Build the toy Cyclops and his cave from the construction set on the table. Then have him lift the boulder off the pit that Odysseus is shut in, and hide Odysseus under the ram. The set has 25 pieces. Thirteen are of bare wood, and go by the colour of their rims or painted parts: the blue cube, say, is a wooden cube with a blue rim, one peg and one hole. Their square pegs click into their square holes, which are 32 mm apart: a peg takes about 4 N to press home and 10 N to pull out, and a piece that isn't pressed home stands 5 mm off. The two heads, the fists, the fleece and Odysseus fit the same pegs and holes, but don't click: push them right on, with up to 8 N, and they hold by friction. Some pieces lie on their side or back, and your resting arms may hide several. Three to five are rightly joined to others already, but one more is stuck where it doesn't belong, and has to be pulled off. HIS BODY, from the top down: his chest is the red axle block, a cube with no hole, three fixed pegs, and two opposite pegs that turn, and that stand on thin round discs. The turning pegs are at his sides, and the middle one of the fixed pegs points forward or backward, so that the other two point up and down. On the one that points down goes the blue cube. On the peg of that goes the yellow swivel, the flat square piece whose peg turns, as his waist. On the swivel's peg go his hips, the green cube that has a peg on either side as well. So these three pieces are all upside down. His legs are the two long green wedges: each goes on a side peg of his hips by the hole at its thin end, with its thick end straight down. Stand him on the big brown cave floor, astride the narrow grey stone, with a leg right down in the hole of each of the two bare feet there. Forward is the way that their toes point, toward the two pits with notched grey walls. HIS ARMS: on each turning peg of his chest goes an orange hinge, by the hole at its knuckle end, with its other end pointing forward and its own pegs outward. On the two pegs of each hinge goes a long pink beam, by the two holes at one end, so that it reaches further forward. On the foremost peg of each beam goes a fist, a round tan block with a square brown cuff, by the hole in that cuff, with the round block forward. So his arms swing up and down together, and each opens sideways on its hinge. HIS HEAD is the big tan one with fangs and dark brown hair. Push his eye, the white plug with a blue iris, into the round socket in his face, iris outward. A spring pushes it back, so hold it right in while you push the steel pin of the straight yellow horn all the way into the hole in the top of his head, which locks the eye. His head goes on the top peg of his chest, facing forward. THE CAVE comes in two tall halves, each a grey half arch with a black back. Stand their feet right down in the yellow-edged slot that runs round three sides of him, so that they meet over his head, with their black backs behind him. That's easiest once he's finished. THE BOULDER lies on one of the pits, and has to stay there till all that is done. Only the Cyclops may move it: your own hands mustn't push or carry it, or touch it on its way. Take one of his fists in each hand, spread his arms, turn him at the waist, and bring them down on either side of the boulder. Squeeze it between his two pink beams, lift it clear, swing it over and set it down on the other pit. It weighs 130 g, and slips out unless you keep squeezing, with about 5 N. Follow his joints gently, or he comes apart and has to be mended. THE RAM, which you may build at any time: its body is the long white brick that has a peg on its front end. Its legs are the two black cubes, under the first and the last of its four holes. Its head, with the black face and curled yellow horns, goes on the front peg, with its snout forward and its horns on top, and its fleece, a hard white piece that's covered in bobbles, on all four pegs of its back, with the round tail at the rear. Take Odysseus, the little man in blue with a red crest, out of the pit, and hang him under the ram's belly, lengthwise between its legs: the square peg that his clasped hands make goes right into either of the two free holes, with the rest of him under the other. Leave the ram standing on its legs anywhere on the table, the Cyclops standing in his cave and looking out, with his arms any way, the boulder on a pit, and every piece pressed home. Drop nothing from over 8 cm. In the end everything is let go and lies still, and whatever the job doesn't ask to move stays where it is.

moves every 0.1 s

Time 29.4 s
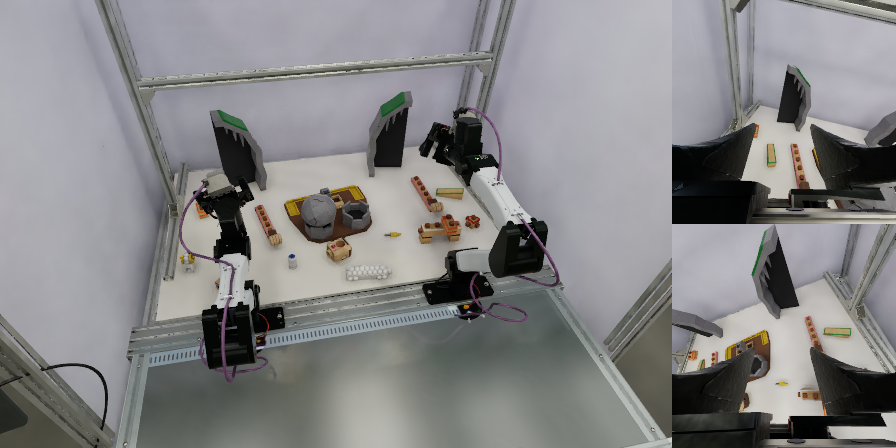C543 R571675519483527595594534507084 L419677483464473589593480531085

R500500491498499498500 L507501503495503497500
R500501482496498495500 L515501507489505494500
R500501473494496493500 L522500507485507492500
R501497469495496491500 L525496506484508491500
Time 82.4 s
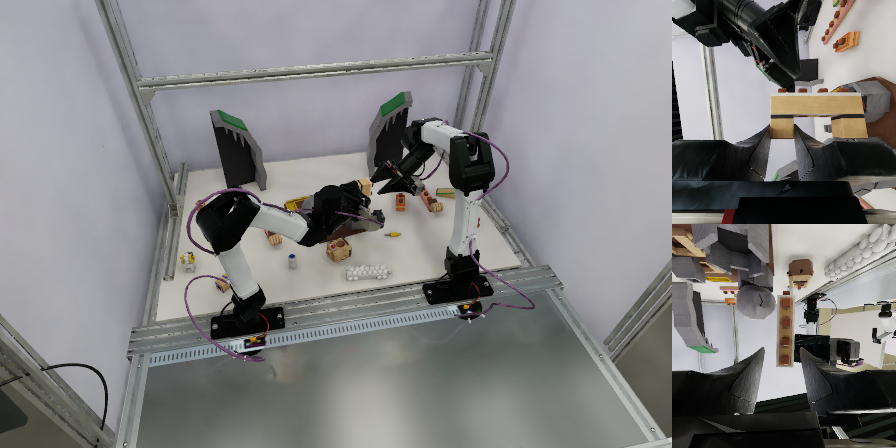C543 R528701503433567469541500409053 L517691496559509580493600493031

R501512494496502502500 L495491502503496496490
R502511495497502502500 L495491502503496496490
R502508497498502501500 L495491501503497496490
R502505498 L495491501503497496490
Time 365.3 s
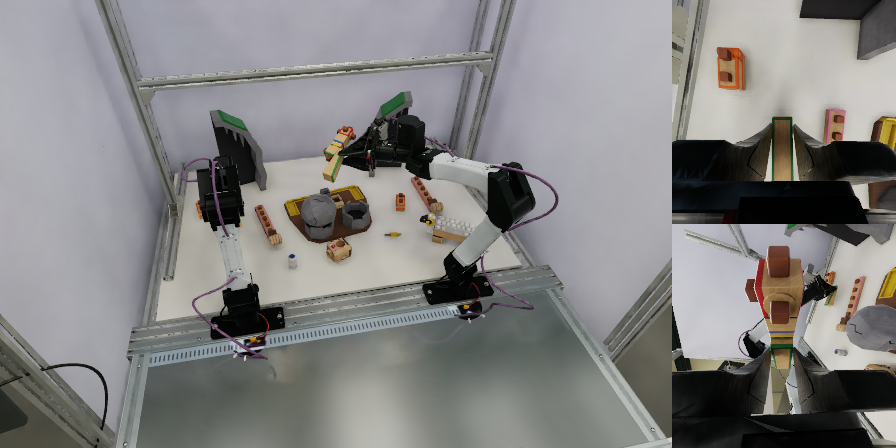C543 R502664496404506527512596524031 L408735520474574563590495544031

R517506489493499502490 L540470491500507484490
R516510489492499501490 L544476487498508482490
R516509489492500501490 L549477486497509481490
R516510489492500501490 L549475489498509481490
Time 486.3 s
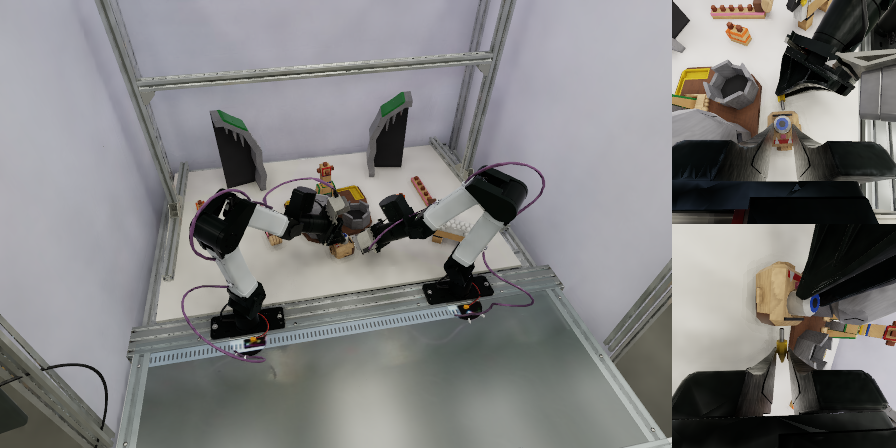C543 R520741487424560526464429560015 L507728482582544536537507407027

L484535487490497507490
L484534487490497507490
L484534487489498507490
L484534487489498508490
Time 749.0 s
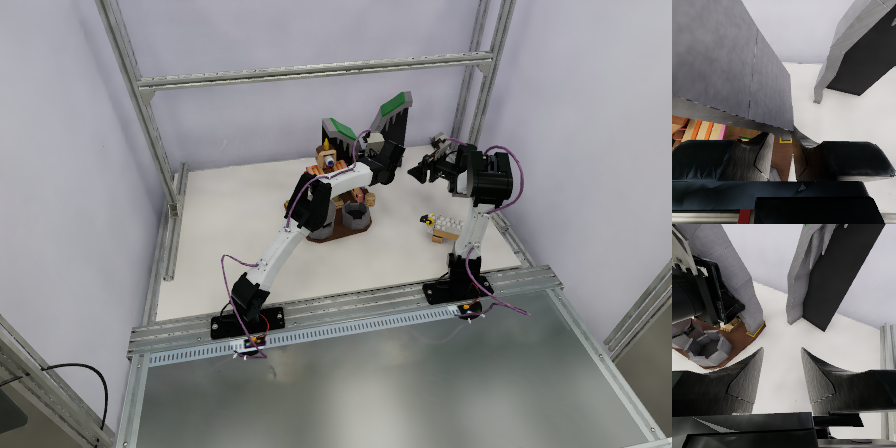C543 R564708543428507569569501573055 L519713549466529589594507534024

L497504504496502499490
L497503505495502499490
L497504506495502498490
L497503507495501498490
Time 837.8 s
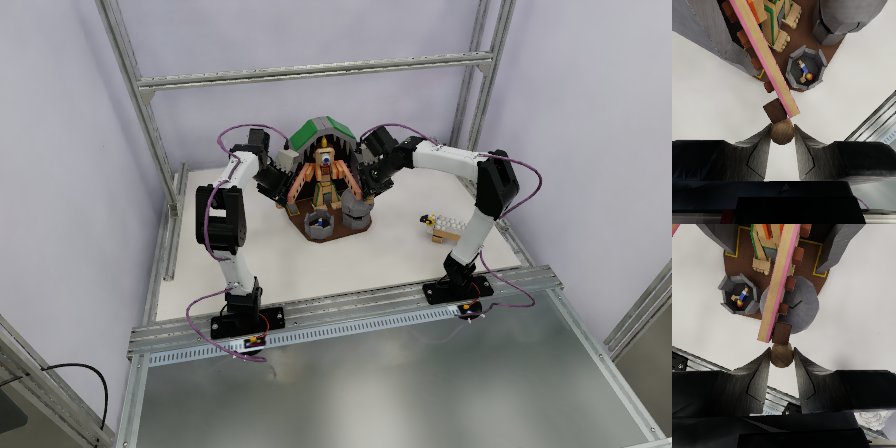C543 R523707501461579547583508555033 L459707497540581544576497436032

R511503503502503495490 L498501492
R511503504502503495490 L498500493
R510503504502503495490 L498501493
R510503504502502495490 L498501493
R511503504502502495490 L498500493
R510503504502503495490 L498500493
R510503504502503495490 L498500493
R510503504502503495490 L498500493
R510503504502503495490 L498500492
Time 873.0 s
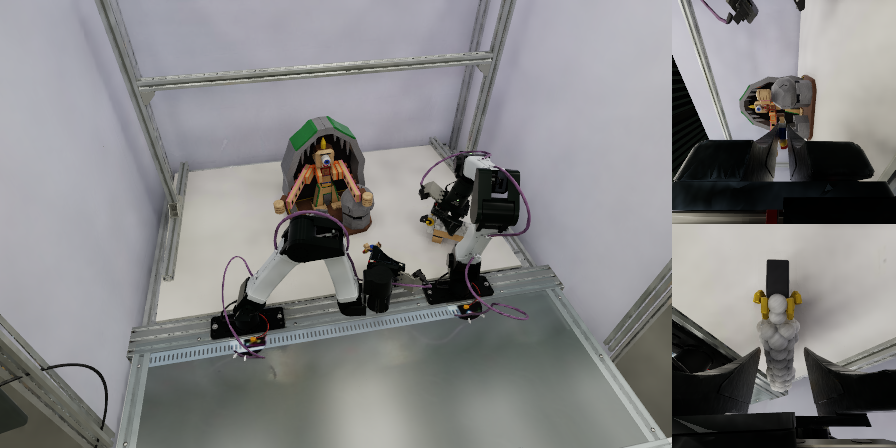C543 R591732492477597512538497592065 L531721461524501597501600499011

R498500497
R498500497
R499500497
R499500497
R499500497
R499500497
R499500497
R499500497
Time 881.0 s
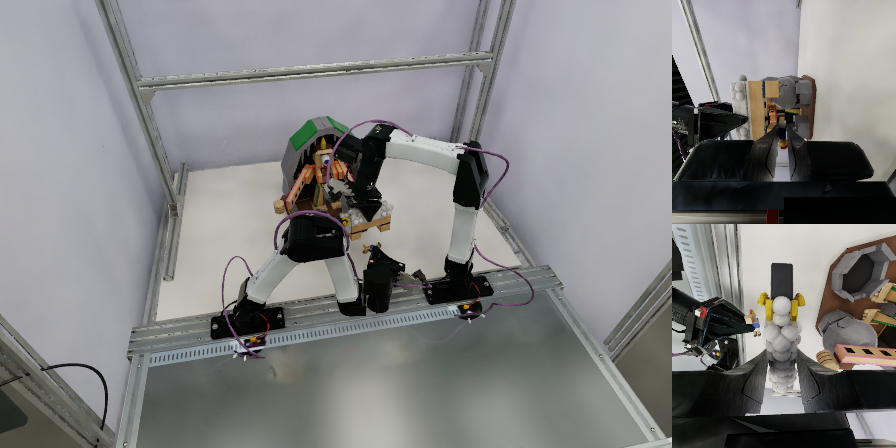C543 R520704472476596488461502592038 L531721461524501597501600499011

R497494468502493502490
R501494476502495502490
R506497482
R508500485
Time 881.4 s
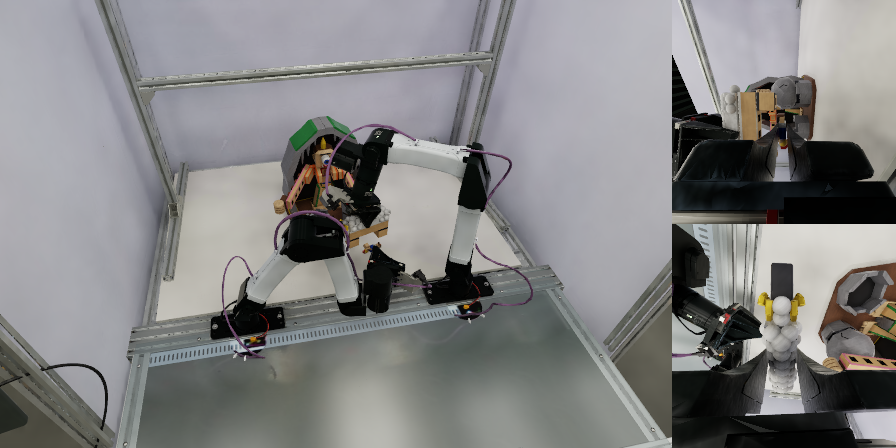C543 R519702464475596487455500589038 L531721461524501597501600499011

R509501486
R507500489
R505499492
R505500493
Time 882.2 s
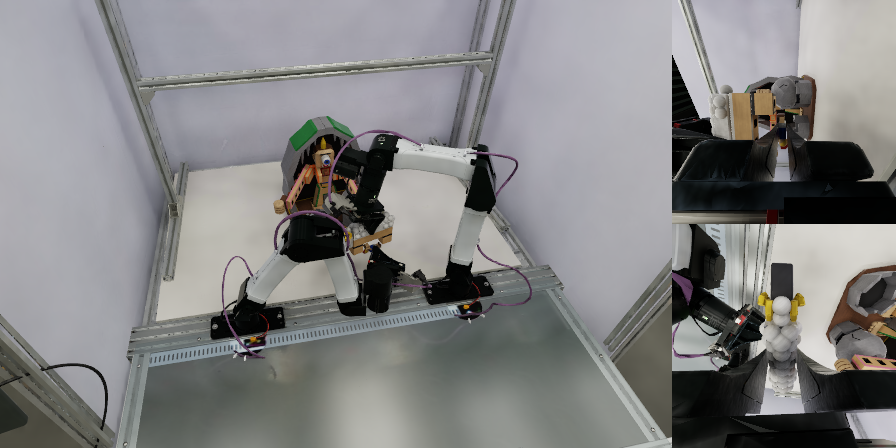C543 R521702458476596487455501589038 L531721461524501597501600499011

R504500496
R503501499
R503501499
R503501499
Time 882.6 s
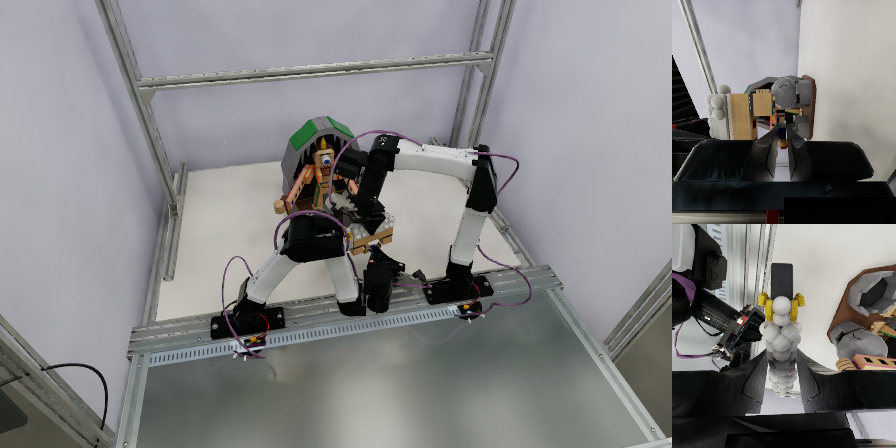C543 R521702457476596488456501590038 L531721461524501597501600499011

R503501499
R503501499
R503501499
R503501499
R503501499
R503500499
hold
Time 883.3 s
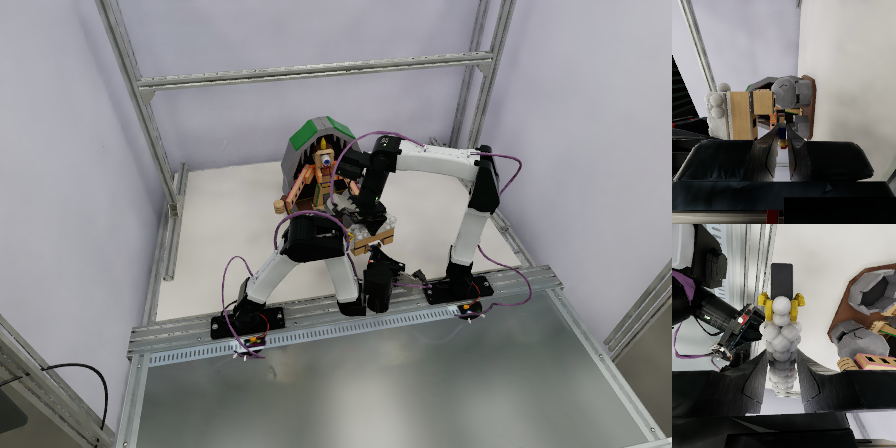C543 R522702457475596488456500590038 L531721461524501597501600499011

hold
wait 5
R501501501500502500490
R502502503501503500490
R502501503501503501490
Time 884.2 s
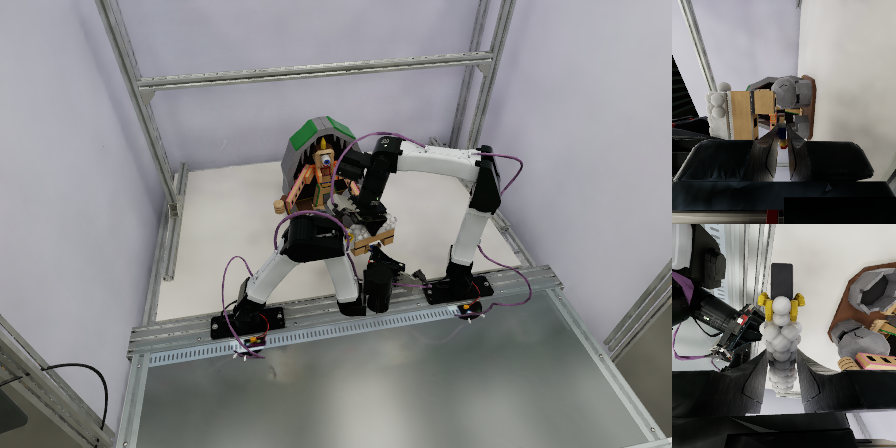C543 R522703457475596489457499590038 L531721461524501597501600499011

R501500502
R500498502
R500499502
hold
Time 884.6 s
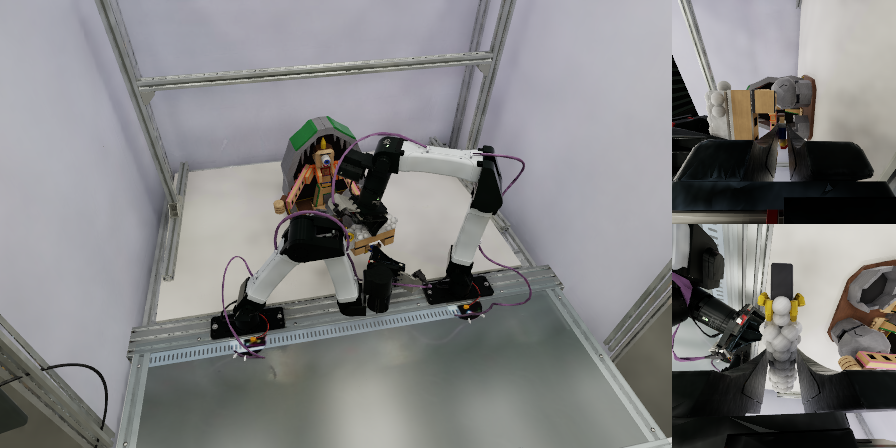C543 R523703457474596490458498591038 L531721461524501597501600499011

hold
hold
R500499502
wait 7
R500502500
R499505500
R499507500499501500490
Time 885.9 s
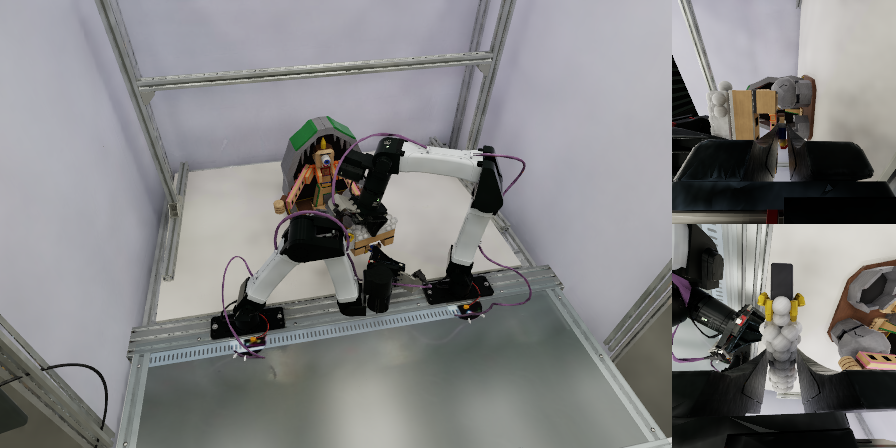C543 R523703457474596490458498591038 L531721461524501597501600499011

R499508500
R499508500
R499509501
R499506501
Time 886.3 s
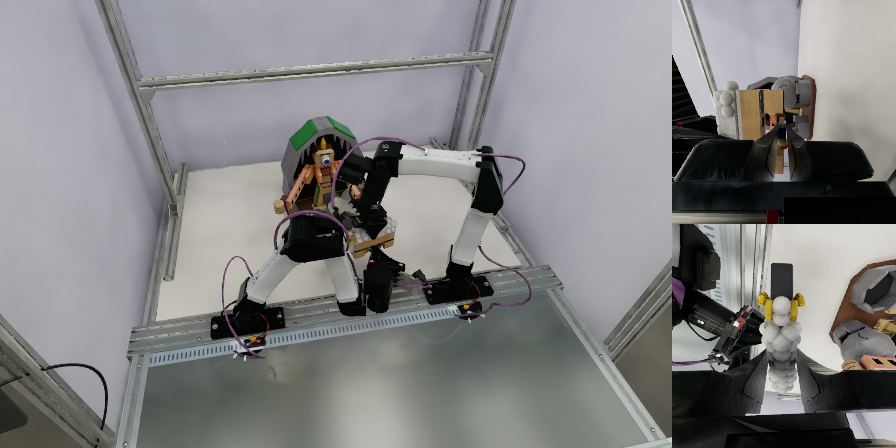C543 R523706457474596490458499591038 L531721461524501597501600499011

R499503501
hold
hold
hold
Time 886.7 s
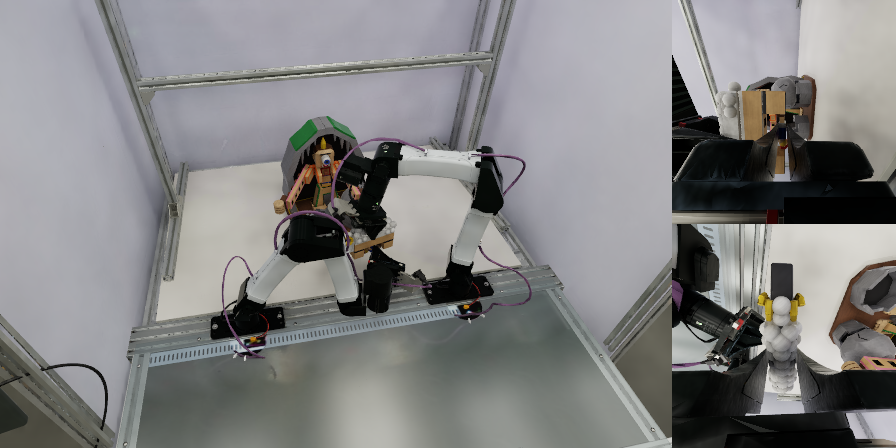C543 R522706457474596490458498591038 L531721461524501597501600499011

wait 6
R499503499499500498490
R498506499499500497490
R498509499499500496490
R498512499498500495490
R497515500498500494490
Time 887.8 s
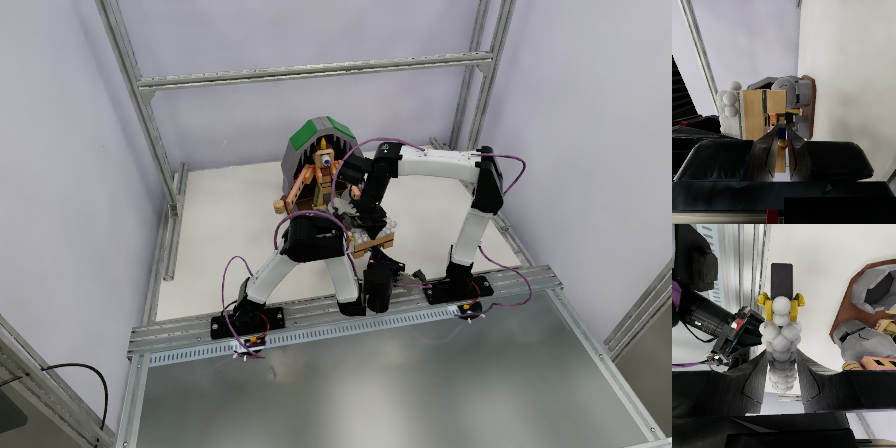C543 R522707458474596490459498591038 L531721461524501597501600499011

R497516499498500493490
R498514499498500494490
R499511500499500495490
R499509500500500496490
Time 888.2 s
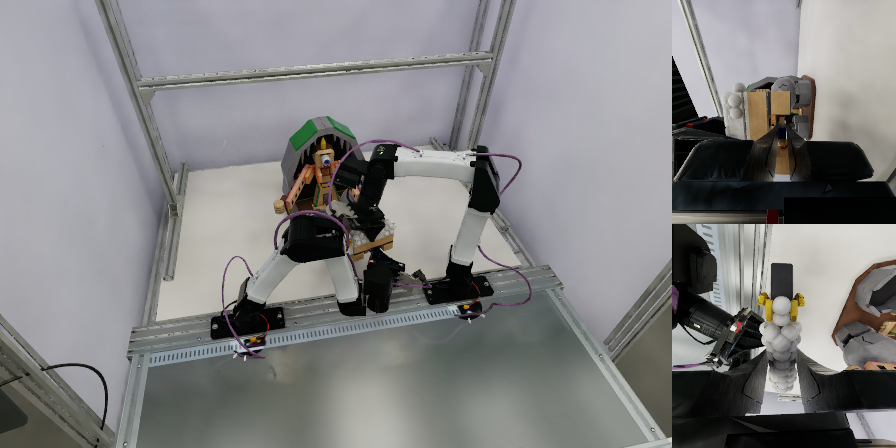C543 R522709458476596488459501591038 L531721461524501597501600499011

R499508500500500496490
R499508500500500496490
R499509500500500496490
R499509500500500496490
R499508500500500496490
R499508500500500496490
R499508500500500496490
R499508500500500496490
R499508500500500496490
R500508500500500496490
R500507501500500497490
R500504502 L500497500
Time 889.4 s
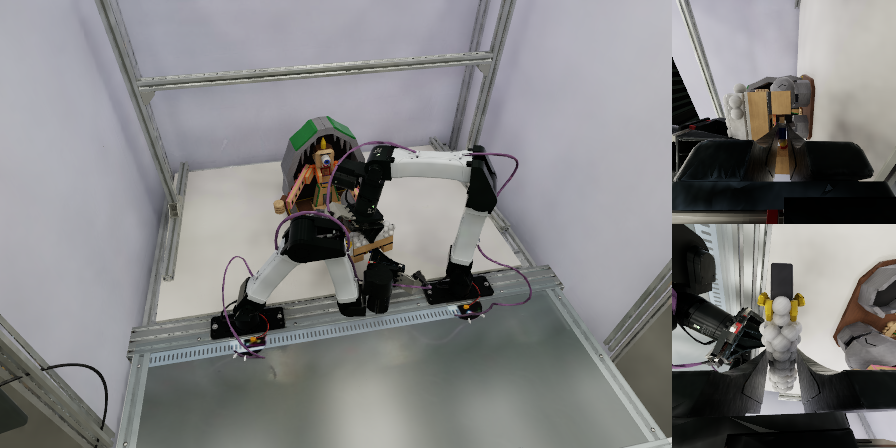C543 R522710458478597488459502591038 L531722461524501597500600498011

R501502502 L501497500
R500502501 L501497500
R500502501 L501497500
R500502500 L501497500
R501502501 L501497500
R500502501 L501497500
R501502501 L501497500
R500502501 L501497500
R501502501 L500497500
R501502501 L500497500
R504505500 L501493500
R507509498 L502489500501500498491
R510512497 L503485500501500497491
R513514497 L504480500502501496491
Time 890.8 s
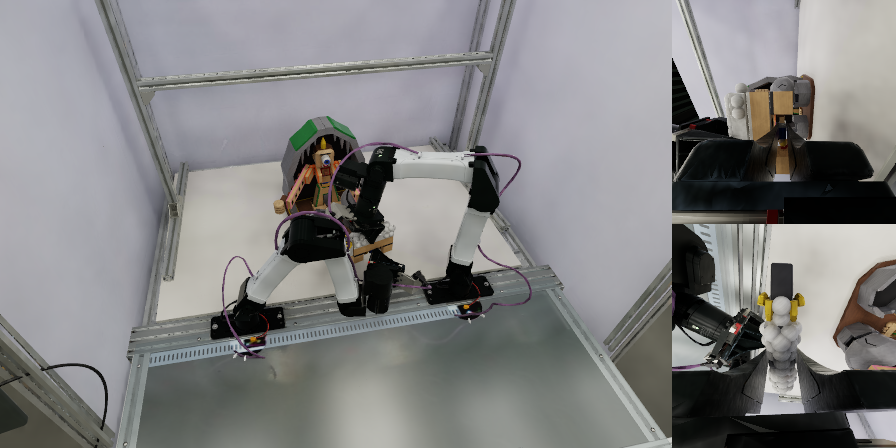C543 R522710457476596488459501591038 L531722461524501597500600498011

R512513498500500496490 L504480500502501496491
R512513498499500494490 L504480500502501496491
R511513498499500493490 L504481500501501496491
R511513498499500493490 L504481500501501496491
R511513497499500493490 L504481500501501496491
R511513498499500493490 L504481500501500496491
R509511498499500494490 L503485500501500497491
R507508499499500495490 L502488500501500497491
R505506499500500496490 L502490500
R504504499500500498490 L501493500500500498491
R502502500 L501496500
R500500501501500500490 L500499500500500499491
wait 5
L500499500500500499514
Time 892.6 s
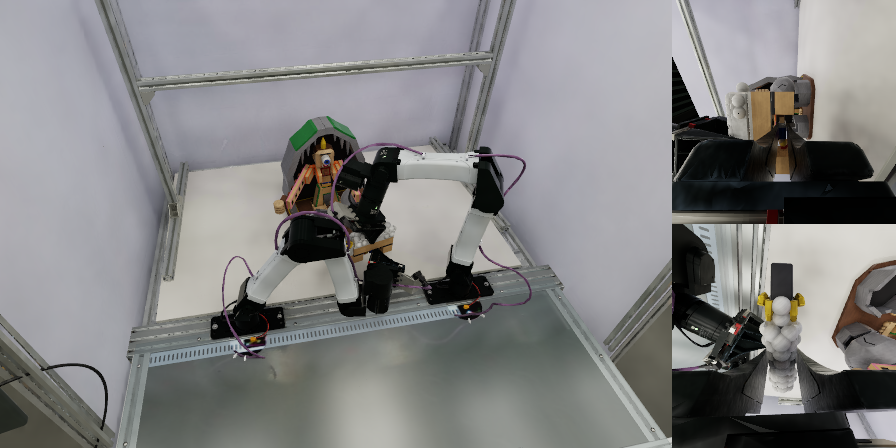C543 R522710457474596489459499591038 L531722461524501597500600499011

L500499500500500499506
hold
hold
hold
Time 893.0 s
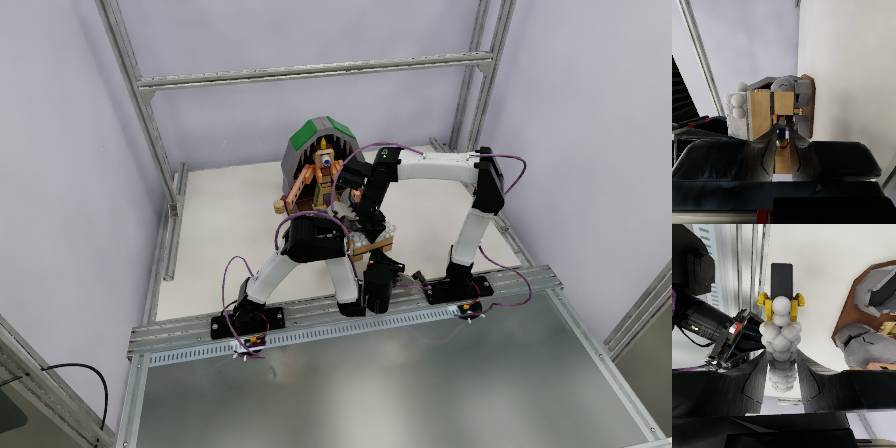C543 R522710457473596489460499591038 L531721461524501597500600499015

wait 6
R502501506500502500490
R503501511500504500490
R506501519500508500490
R508501525500510500490
R508500522500509499490
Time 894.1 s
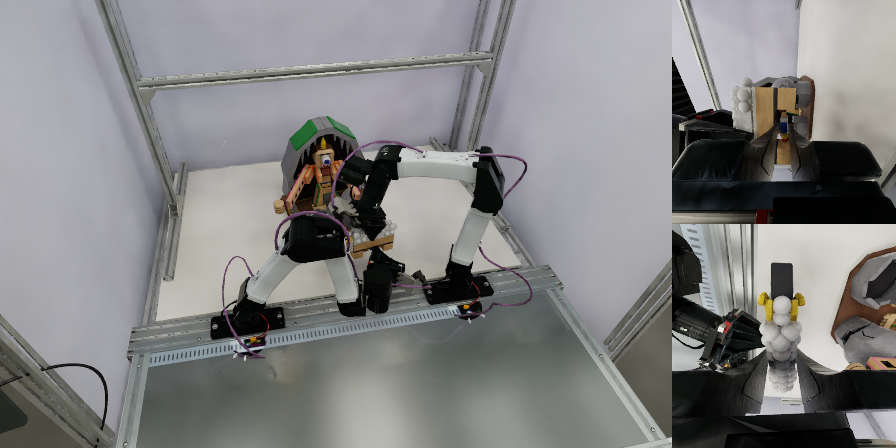C543 R523711462472596491466499594038 L532721461525501597501600499016

R509498518500507499490
R508498514500506499490
R508496512499505501490 L498503500
R506494510499505501490 L498505500
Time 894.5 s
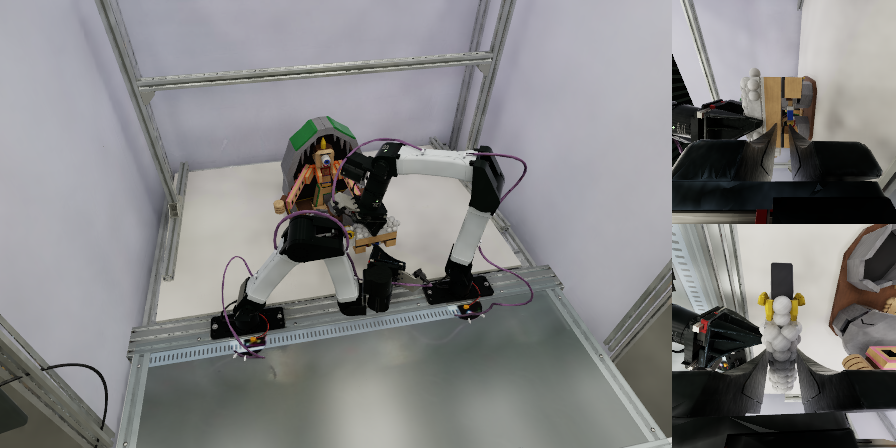C543 R525712468474596494473498596038 L532720461525501597502600499016

R505493508499504502490 L498506500500499503500
R504492507499504502490 L498506500
R504492507499504502490 L498506500
R504492507499503502490 L499506500
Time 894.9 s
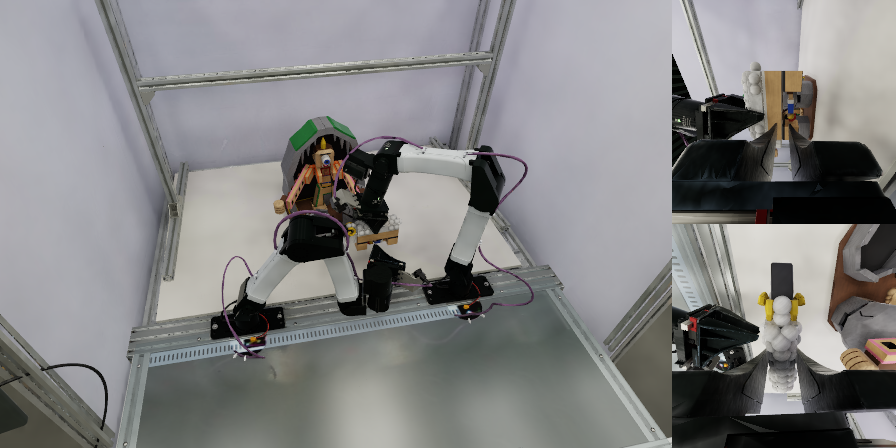C543 R526712470474596495477499597038 L532720461524501597502600499016

R503493504499502502490 L499506500
R502492501 L499506500
R501492499 L499506500
R500492499 L499506500
R500492499 L499506500
R500492499 L499506500
R500492499 L499505500
R500492499 L499505500
R500492499 L499505500
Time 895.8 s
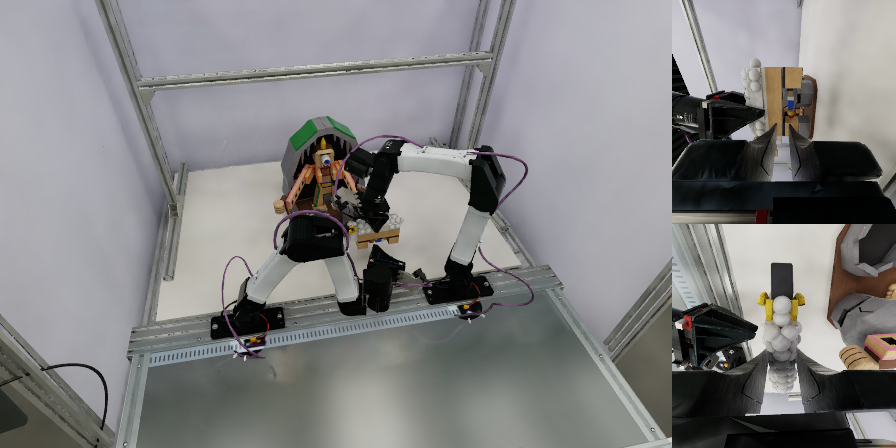C543 R527712471474596496479499598038 L531720461524501597502600499016

R500493499 L499505500
R498493499 L500505500
R497492499500499503490 L500505500
R496493499500499503490 L500505500
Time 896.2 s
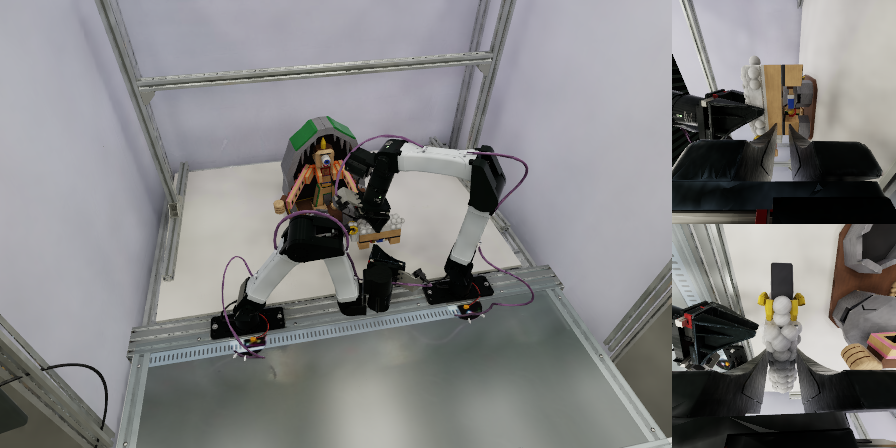C543 R528712471475597495480500598038 L531720461524501597502600499016

R496493499500499503490 L500505500
R509499504501502503490 L499505500
R522505508501505503490 L500504500
R535511511501507502490 L500503500
R530510508502505502490
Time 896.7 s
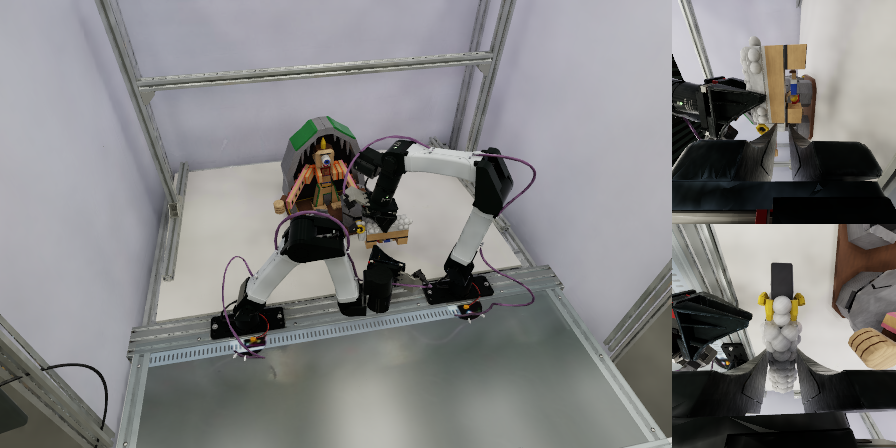C543 R535715474475597496487501599038 L531721461524501597501600499016

R527511507502504503490
R526514508503504503490
R532518510503505503490
R524513508503504502490
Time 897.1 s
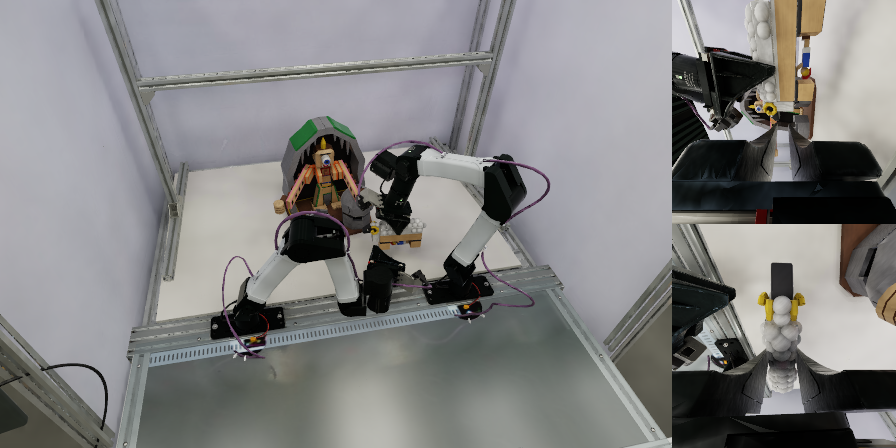C543 R546719476476597498495500600038 L531721461524501597500600499016

R518512506503502503490
R512513506503501503490
R514516505503501502490
R514514505502501502490
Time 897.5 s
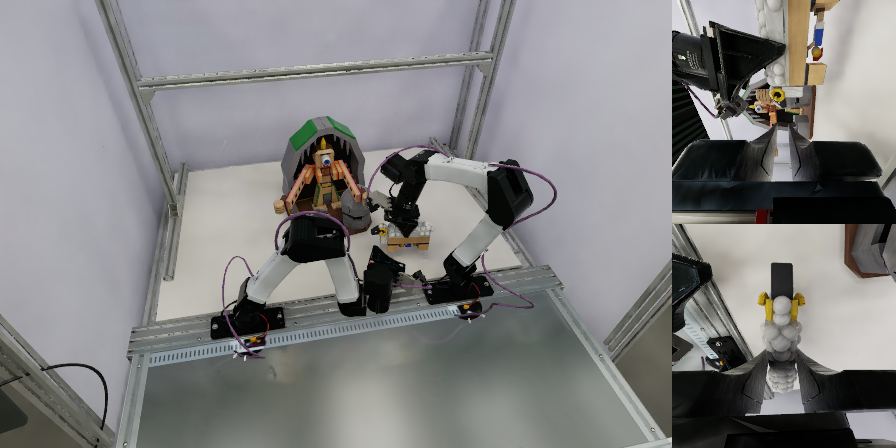C543 R551723478476597500498500600038 L531721461524501597500600499016

R507509504503500503490
R504508503503499503490
R501509501502499503490
R501510501502499502490
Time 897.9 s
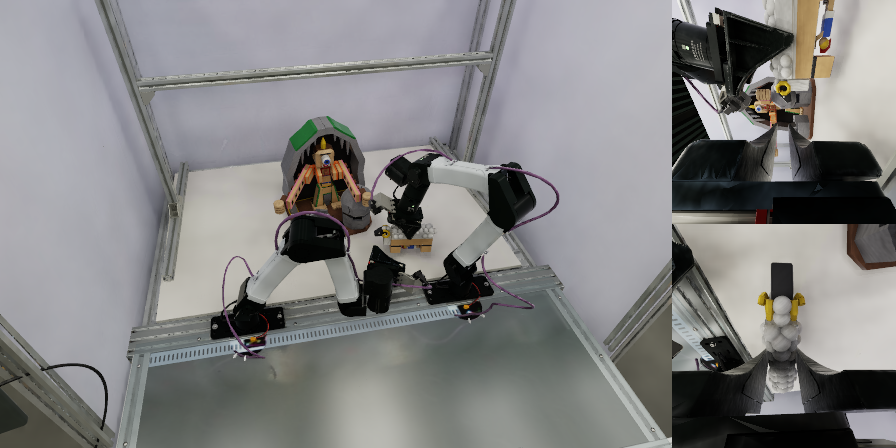C543 R554726478475597501500498600038 L531721461524501597500600499016

R501510501
R501510501
R501510501
R501508501502499503490
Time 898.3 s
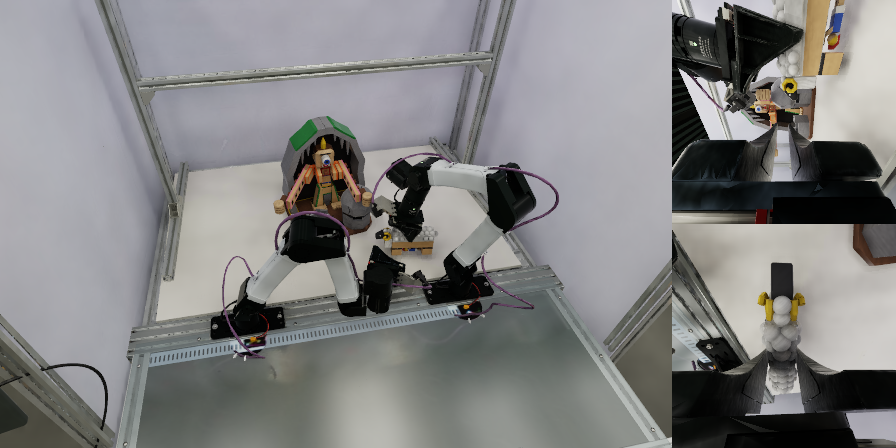C543 R555729478476597501500499600038 L531721461524501597500600499016

R499505501502499503490
R498502501502499503490
R497501501501499503490
R498501500
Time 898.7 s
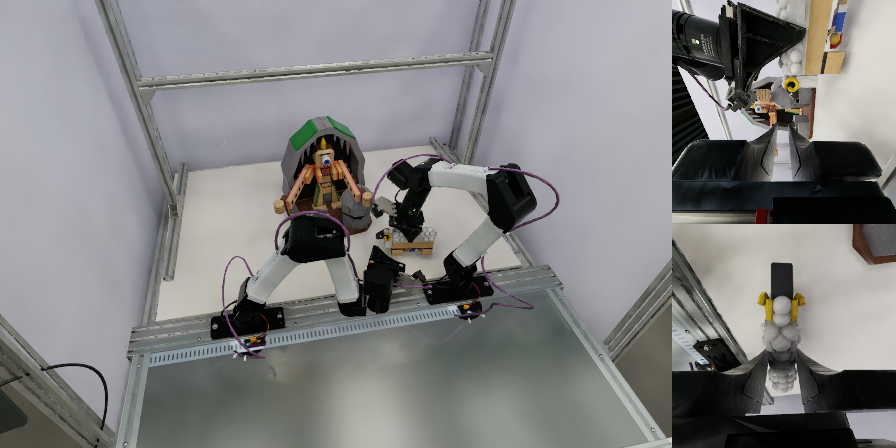C543 R555730479475597502500498600038 L531721461524501597500600499016

R498501500
R498501499
R497501499
R497501499
R497501499
R497501499
R498501499
R498501499
